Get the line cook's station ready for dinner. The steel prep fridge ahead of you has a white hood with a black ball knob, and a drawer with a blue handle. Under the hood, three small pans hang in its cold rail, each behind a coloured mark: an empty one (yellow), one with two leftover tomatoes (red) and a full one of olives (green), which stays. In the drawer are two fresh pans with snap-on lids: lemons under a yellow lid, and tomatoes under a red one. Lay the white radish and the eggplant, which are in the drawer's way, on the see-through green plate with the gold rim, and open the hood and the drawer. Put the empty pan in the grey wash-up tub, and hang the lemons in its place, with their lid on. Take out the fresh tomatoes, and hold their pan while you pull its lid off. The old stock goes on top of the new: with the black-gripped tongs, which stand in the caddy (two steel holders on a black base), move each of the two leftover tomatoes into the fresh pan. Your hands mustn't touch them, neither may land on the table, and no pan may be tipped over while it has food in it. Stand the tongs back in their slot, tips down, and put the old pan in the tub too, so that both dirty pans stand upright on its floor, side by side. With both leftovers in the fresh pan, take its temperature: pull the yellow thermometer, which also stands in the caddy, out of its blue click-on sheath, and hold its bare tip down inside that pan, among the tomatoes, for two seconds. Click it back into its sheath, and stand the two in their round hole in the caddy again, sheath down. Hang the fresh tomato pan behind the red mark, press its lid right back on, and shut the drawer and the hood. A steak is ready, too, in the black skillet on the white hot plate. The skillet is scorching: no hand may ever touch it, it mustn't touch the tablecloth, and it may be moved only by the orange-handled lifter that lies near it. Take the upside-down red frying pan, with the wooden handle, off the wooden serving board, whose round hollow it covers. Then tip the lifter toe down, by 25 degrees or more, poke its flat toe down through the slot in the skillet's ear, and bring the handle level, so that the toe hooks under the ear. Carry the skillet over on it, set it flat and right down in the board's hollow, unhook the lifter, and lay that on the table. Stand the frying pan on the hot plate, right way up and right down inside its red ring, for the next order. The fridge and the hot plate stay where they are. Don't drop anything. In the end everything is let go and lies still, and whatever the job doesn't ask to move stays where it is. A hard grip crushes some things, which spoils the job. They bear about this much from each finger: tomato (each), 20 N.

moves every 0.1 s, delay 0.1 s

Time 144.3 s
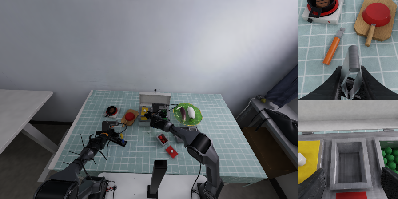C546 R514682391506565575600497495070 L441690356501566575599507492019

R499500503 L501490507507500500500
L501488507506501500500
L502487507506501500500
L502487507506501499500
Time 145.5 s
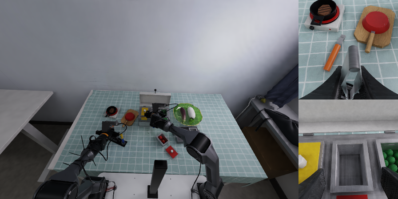C546 R513682392506565576600497495070 L442688358501562579599507493019

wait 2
L500503500
L499506500499500500500
L499509500
L500513499
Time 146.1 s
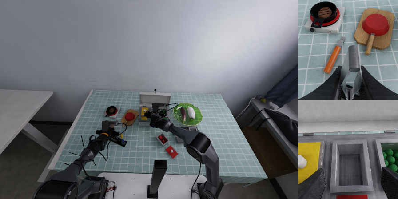C546 R513682392506565576600497495070 L442687358501560580599507493019

L501515498497500499500
L501515497497501500500
L500516496497501500500
L499516496497501499500
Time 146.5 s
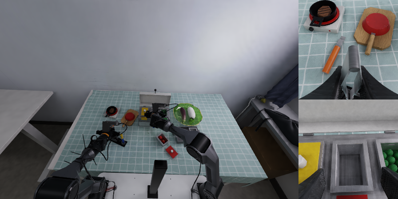C546 R513682392506565576600497495070 L442689359501561580600507493019

L499515496497500499500
L498515496499500499500
L498516496500500500500
L500500500500500500500
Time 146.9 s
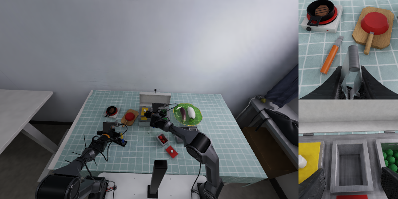C546 R513682392506565576600497495070 L443690359503558581599507492019

L500500500500500500500
L499502499
L499503498
L499503498
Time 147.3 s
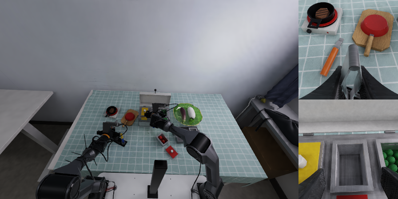C546 R513682392506565576600497495070 L443690360502558581599506492019

R500505506 L499503498
R500509511 L499504498
R500511514 L499504497
R500510513 L499504497
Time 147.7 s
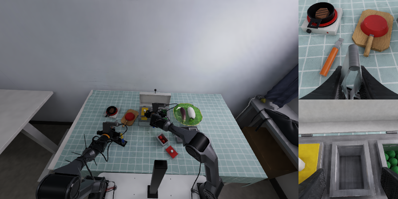C546 R514685395506566575600497495070 L443690360503558581600506492019

R499506509 L499504497
R499504507 L499503498
R499503507 L499502499501500500500
R499503507
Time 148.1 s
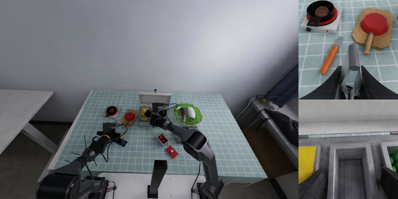C546 R513688397506566575600497495070 L443691359503558581599506492019

R499503507
R500503506
R500502506 L500502499
R500501504 L500502499
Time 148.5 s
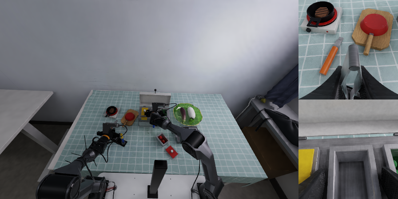C546 R513689399506566575600497495070 L443691359503557582599506492019

R500499503
hold
hold
R500499501501499500494
R500499501501499500494
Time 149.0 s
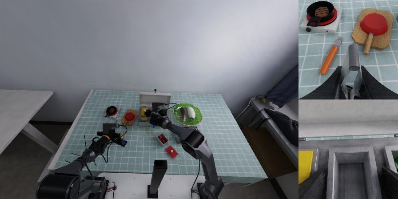C546 R513689400505566575600498495067 L443691359503557582599506492019

R500499501501499500487
R501500500501500500487
R501500499500500500487
R501500499500500500494
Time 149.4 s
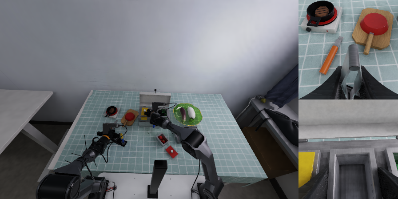C546 R513689400505565576600498496060 L442691359503558582600506492019

R501500499500500500494
R501500499500500500494
R501501499500500500504
hold
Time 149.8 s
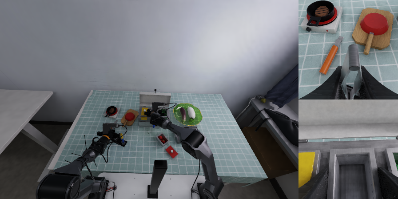C546 R513689400504565576600498496060 L442691359503558582600506492019

hold
L500500501
L500500501502500500500
L499503501
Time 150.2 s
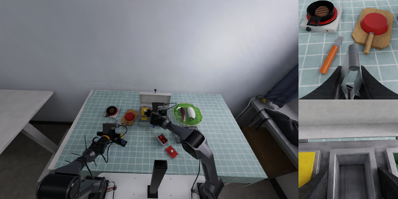C546 R513689400504565576600498496060 L442692359503557582600506492019

L498505501502499500500
L498506500503499500500
L498506500503500500500
L498506500503500500500
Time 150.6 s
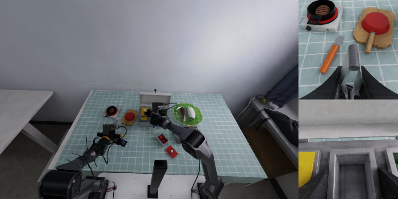C546 R513689400504565576600498496060 L442694359502555583600507493019

L499506500503500500500
L500500500500500500500
L500500500500500500500
hold
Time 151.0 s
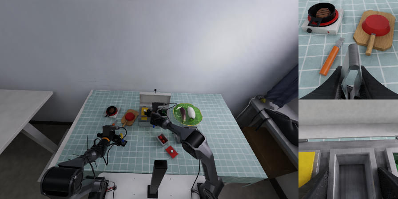C546 R513689400504565576600498496060 L442694359503553585600507493019

hold
hold
R502487498500501500500 L499505499
R505475497499503501500 L499510499501500500500
R504468497 L498512499
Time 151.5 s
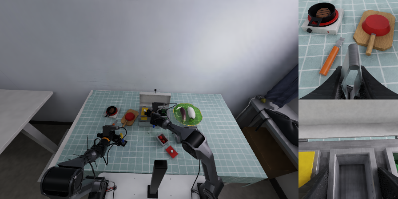C546 R514689400505566575600498496060 L442694359503552586600506493019

R503462497 L498514498501501500500
R503456497 L498515496
R503454497 L499516494
R504459483500495504500 L499516493496500500500
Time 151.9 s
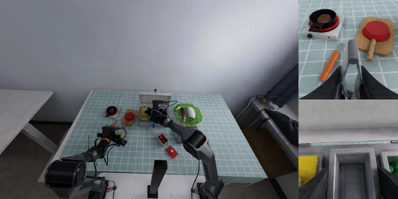C546 R513682399505567574600498495060 L441694361503546589600506493019

R504466469498488506500 L499516492495500500500
R502476472499488506500 L499516492494500500500
R504481473499488507500 L499516492493500501536
R506480472500487509500 L499516492493500501536
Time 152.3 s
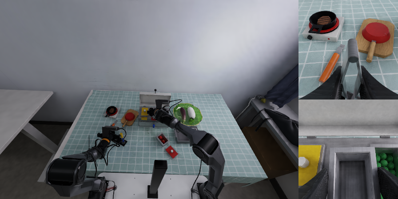C546 R517676389495570571600502505060 L441696361503547588600506493031

R508478473501487509500 L500513493495501501523
R513480475502488509500 L500499489
R518483476503489508500 L501489484
R518486479503490507500 L501485482
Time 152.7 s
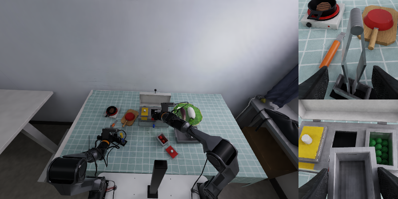C546 R523674378482572567598510516060 L441698356503551586600506493054

R522489483504492506500 L501483480
R525491486505493505500 L501483478
R524492489506495505500 L501484480
R525494491507497503500 L504480483498503503500
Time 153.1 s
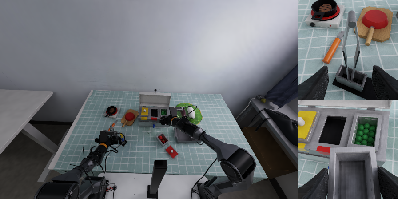C546 R534676370476572565597513521060 L440694349503551586600507493054

R527496492509498503500 L507473486496505506500
R525496494509498502500 L508471490495506507500
R526498497510499501500 L510471493493508507494
R528500499510500500500 L512473494490509507494
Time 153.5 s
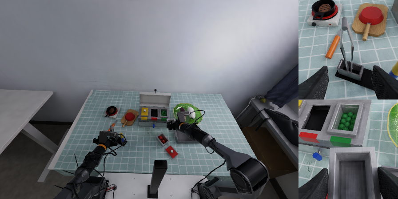C546 R544680365476570567597511522060 L441687345502557582598514488051

R526500501510500499500 L514476494490510505487
R526503503509501497500 L516481496489510503490
R527506505509501497500 L518484499488510503495
R525505507509501497500 L517486501489509503500
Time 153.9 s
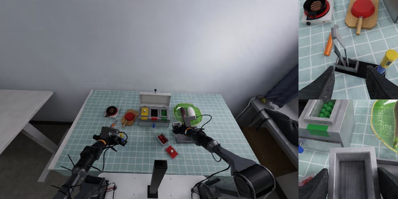C546 R556687363481569570598506520060 L445680342506568573595518475039

R524508509508501495500 L517490502488508502500
R524511511507501494500 L517494502486508501500
R523512512506501493500 L516495503487508500500
R513510511505502496500 L518496502484509500500
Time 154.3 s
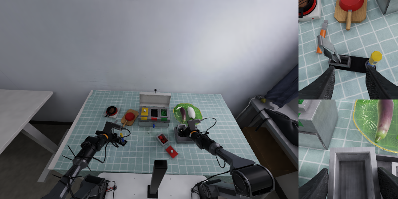C546 R565693362487568572598499519060 L449679343509579561593515466038

R505506510505501498500 L520498501481509499500
R499508510505501500500 L519500500481508499500
R497512510505500500500 L517501498483507498500
R496512510505499500500 L515500498487506498500
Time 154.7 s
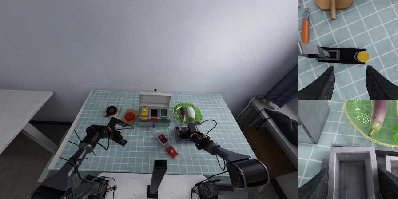C546 R567699363489569572598497517060 L453680342512591540590507456038

R496507509505499500500 L512499499491504499500
R495503509505499501500 L509501501495503499500
R495502509505499501500 L507503502
R495502509505499501500 L506504503
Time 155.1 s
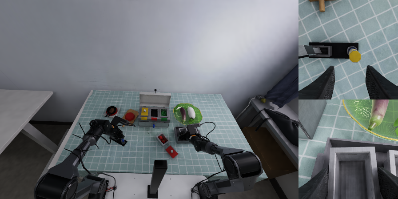C546 R568704363490568572599497517060 L455682342513594531588503453038

R495502509505499501500 L506504504
R494499509504499501500 L506502504
R494498509504498501500 L505500504
R495501508504498500500 L505498503
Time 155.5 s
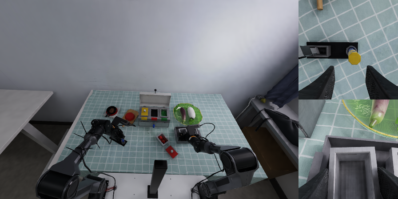C546 R568706363490568573599497516060 L455683342513594530588503453038

R495500507504498500500 L505498503
R495501505 L505498503
R496502504 L505497503
R496502503 L504498502
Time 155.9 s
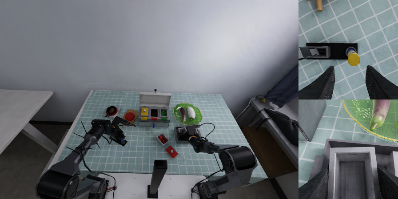C546 R567706364489565575599497517060 L456683342514594531588502453038

R496502503 L502498502
R496502503 L501498501
R496502502
R496502502
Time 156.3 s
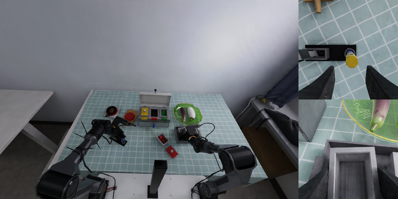C546 R567706365489565575599497517060 L457683342515594531588502452038

R497502502
R498502501
R498502501
R498502500
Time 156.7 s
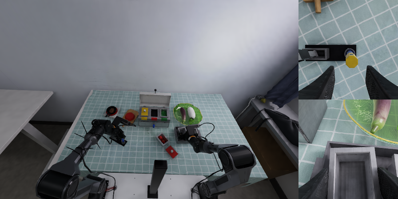C546 R567706365489564576599497517060 L457683342515594531588502452038

R499502500
R499502500
R499502500499500500514
R499502500499500500511
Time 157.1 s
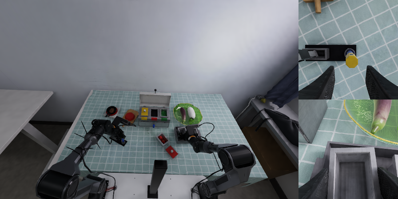C546 R567707365489565575598497517065 L457683343515594531588502452038

R500488500499500500506 L502503503502500500500
R501475502 L503506504
R501468503 L503508504502500499500
R501472505503501501500 L502508502
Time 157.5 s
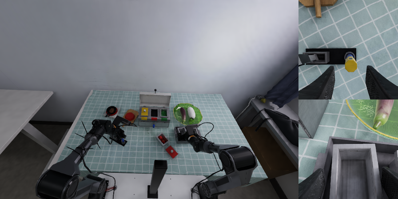C546 R566704364488568573598497519071 L458683344516593535588503452038

R501481504503501501500 L501513501
R502487504503502501500 L501516502
R502488505503502501500 L501517502
R501488505504502501500 L501516501
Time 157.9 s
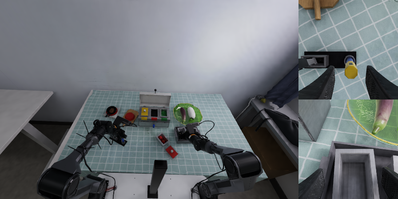C546 R566702364489568572598496519071 L458686345516592535588503452038

R501488505504501502500 L501512500
R501488505504501502500 L501512500
R500490504503501502500 L501513500
R501493504 L500513500
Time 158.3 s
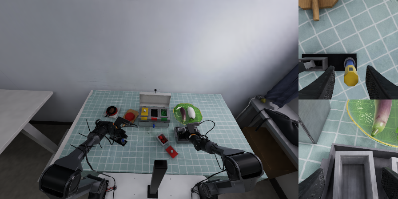C546 R566700364488567574598497519071 L459688346516592535588503452038

R501496503 L500511499
R502498501 L500510499
R502499501 L500508498
R501500500 L499507498
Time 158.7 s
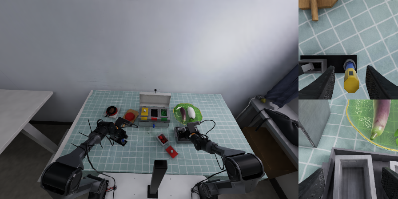C546 R567699365489566575598497518071 L459690347516592535588503452038

L499506497
L499506497
L499506497499500501494
L499506497499500500494
L499505498499500500487
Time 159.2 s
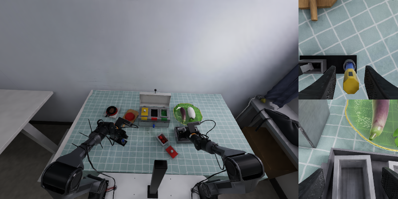C546 R567699365489566575598497518071 L459691347516592535588503452033

L499503499499500500487
L499501500500500500487
L499500500500500500488
L499500500500500500490
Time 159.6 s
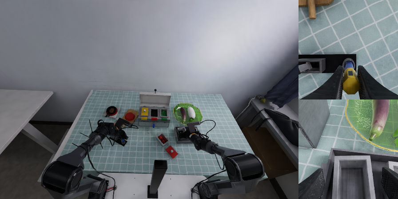C546 R567699365489565575598497518071 L459691346516593534587503451016

L499500500500499500491
L500500499500499500495
L500500499500500500495
L499500500500500500495
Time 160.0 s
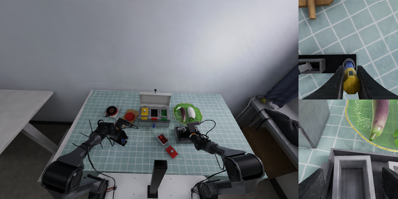C546 R567699365489565575598497518071 L459691346516593534587503451015

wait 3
R489501489502496498494 L499490500501500501490
R479501478504491496494 L497480501
R475502472505489495487 L496473501502500501490
R475502469506488495487 L496471502
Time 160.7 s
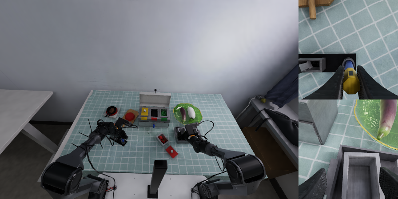C546 R561699360484563576596493526060 L459688346516593534587503451015

R474501468507488495487 L497474501
R476500470506489495487 L497477500
R476500470506489495489 L497477500501499501490
R476501469506489494495 L497477500
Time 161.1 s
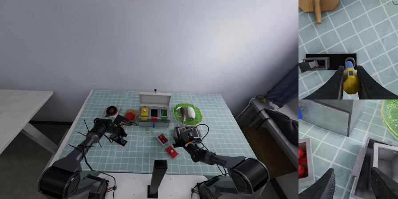C546 R551699350476559577591486539041 L459682346516592535587503451015

R477501470506489494500 L497477500
R479501472506490495500 L511489496501502497490
R480502472506490495500 L525501492500504494490
R479502471506489495500 L536509489500506491490
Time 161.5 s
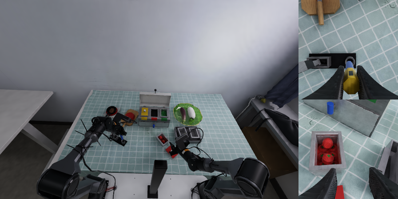C546 R541699341468555577583478550040 L461679345518592534587502450015

R487502480504493495500 L530507492501505492490
R486504478504493495500 L531504494502505491490
R482505473505491494500 L535502493503507490490
R481506471505490493500 L537502492504507489490
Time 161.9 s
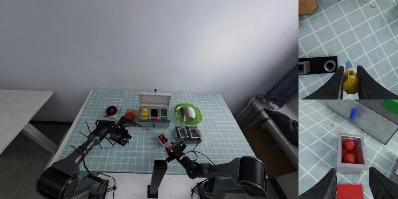C546 R533698333460550577576472558040 L471683342528590532584493446015

R481507471506490492500 L539503491504508488490
R480507470506489492500 L540503491504508488490
R480506472506490493500 L538501492504507489490
R485506487504494495500 L540502491503507489490
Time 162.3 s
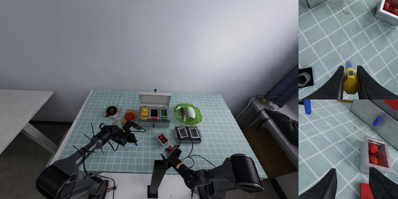C546 R525699322453548574565463566040 L483685337542585531577484439015

R490507501502498497500 L542504490503508488490
R494507508 L538505491503507489490
R496505506 L539505490503507489490
R497503503 L538505490502507489490
